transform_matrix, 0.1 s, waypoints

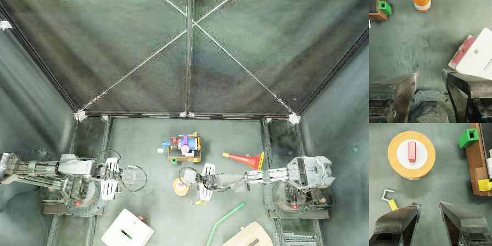R 46 -57 101, 20 34 -92, 97 -17 15, 26. L 1 257 237, 0 -30 -95, -100 -1 0, 32. Camera -229 12 1245, 45 0 -89, 2 -100 1
right matrix: 0.103 0.974 0.202 0.046 0.926 -0.168 0.339 -0.057 0.364 0.152 -0.919 0.101; gripper: 0.026
left matrix: 0.014 -1.000 0.001 0.001 -0.955 -0.013 -0.298 0.257 0.298 0.003 -0.955 0.237; gripper: 0.032

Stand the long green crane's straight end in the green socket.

right matrix: -0.120 0.988 0.102 0.011 0.943 0.081 0.324 -0.070 0.312 0.135 -0.941 0.088
left matrix: 0.017 -1.000 0.001 0.001 -0.955 -0.017 -0.297 0.255 0.297 0.004 -0.955 0.237
